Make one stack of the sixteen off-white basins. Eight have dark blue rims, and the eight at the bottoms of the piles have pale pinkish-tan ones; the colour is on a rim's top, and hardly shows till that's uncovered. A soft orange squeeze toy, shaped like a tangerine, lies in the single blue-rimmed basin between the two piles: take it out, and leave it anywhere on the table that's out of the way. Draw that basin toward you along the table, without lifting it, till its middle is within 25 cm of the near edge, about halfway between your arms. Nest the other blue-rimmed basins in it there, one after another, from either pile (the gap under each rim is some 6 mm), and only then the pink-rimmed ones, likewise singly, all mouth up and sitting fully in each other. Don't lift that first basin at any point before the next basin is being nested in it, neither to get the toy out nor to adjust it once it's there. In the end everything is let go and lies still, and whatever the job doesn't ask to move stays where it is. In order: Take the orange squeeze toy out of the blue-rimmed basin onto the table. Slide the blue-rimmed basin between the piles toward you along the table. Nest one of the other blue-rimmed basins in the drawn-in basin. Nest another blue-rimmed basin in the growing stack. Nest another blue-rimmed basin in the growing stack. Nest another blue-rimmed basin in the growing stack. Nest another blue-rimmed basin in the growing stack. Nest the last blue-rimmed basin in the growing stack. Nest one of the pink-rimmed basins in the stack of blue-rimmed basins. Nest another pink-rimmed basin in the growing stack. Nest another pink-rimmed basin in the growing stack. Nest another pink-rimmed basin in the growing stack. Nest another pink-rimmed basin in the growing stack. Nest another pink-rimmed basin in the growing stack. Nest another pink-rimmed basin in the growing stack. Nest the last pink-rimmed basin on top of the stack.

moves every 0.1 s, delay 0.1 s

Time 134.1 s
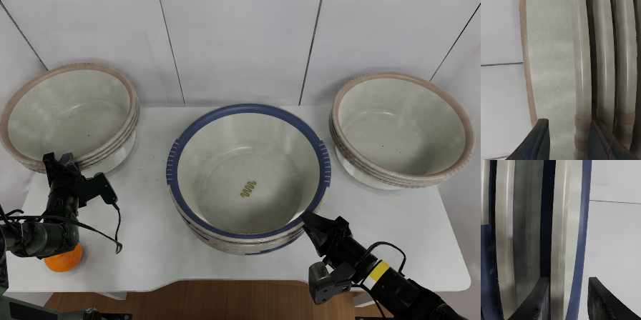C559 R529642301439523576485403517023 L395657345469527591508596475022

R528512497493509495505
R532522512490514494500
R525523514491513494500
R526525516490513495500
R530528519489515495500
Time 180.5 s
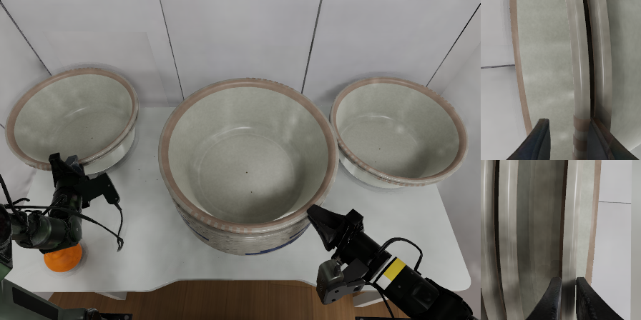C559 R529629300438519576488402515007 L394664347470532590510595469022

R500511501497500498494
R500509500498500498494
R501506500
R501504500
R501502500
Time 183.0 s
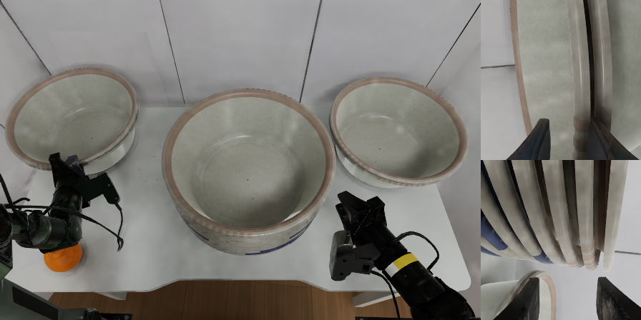C559 R548640310465529589489404526030 L394664347470532590510595470022

R534538512489515497500
R530535509490513498500
R532535507490514498500
R535535506490515499500
R530532503491512499500
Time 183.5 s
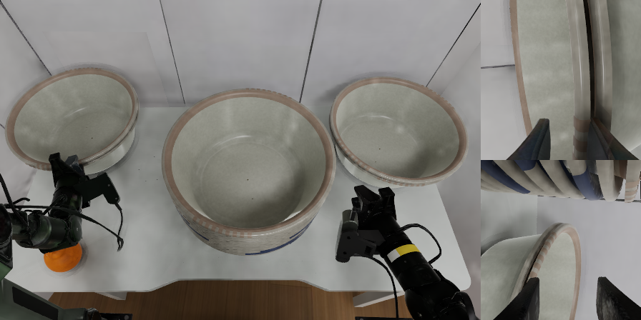C559 R560648317484535592494406534030 L394664347470532590510595470022

R532531501491513500500
R535532500491514500500
R529530498491512500500
R531530496491512500500 L500500500500500500479
R535531495491514500500 L500499500500500500479
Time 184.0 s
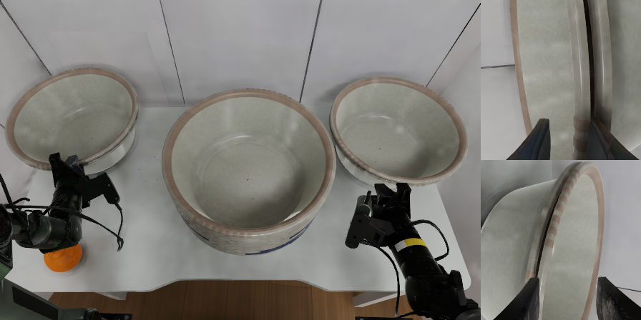C559 R575655321503540592502408540030 L394664347470532590510595469008

R531529494492513501500 L500499500500500500493
R530528495493512500500 L500498500500500500494
R535528496495513500500 L500498500500500500494
R528525501499510500500 L500488500503500501494
R517519505503505499500 L500478499505500502494
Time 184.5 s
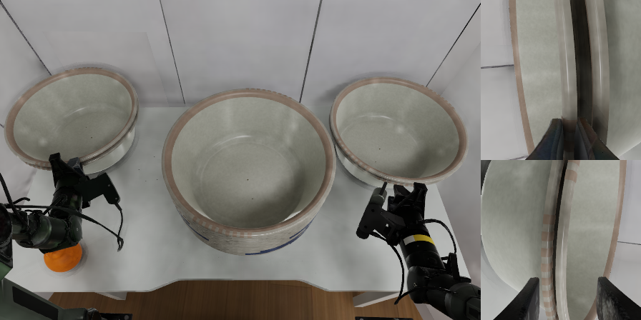C559 R590661324521541589509409540030 L394664347470532590510595469007

R507514506 L500465499509500503494
R503512505 L500455498511500504494
R500513503496500501500 L500453500512500504494
R500513503495500501500 L500447501511500504494
R500513503494500501500 L500444502510500504494
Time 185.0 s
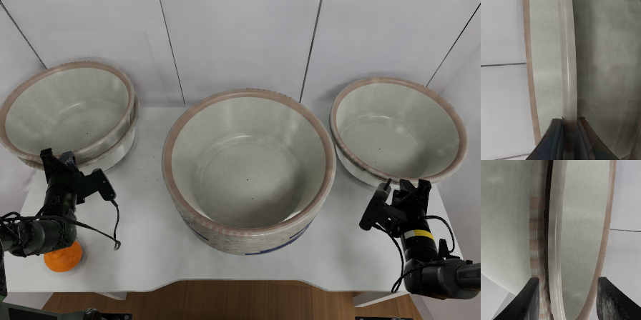C559 R592662328523535591508406534030 L395654346469526592508597475007

R500513502494500501500 L499445503508500503494
R499515499494500501500 L498456504508500503494
R499517497493500502500 L498460503507499503494
R498517496493500502500 L499462503506500502494
R498515496493500501500 L499462503505500502494
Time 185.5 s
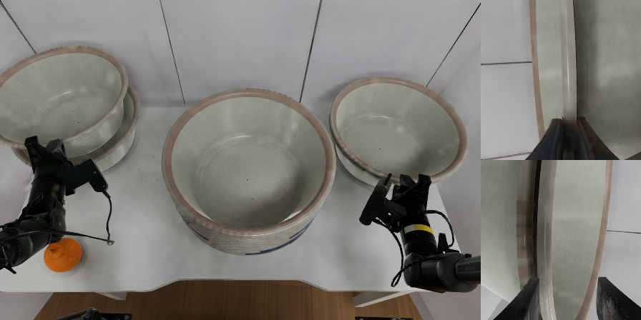C559 R593661331523534591508406533030 L394640346469523592507597478007

R499516496493500502500 L499463504506500502494
R498516495493500502500 L499466504506500502494
R498516495493500501500 L499469504507500502494
R498517495493500502500 L499470503507500502494
R498517495493500502500 L499470503507500502494
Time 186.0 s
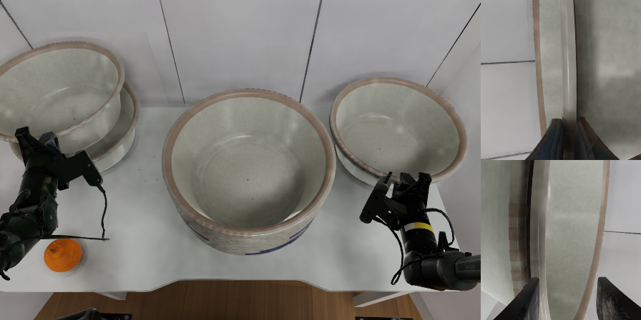C559 R593661332523533592508406532030 L394635346468523592507597478007

R498517495493500501500 L499470503507500502494
R499516494493500501500 L499473503507500503494
R499516495493500501500 L500476503507500503494
R499515497493500501500 L499478503507500503494
R499514497494500501500 L499478503507500502494
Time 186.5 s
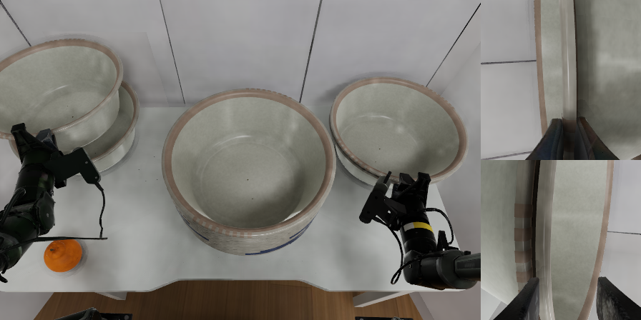C559 R593662332523535591508406534030 L394633346468523592507597478007

R499512497495500501500 L500478503507500502494
R499511496495500501500 L499478504507500502494
R499510496495500501500 L500481503506500502494
R499510496495500501500 L500487502505500501494
R499510496496500501500 L500492501503500501494
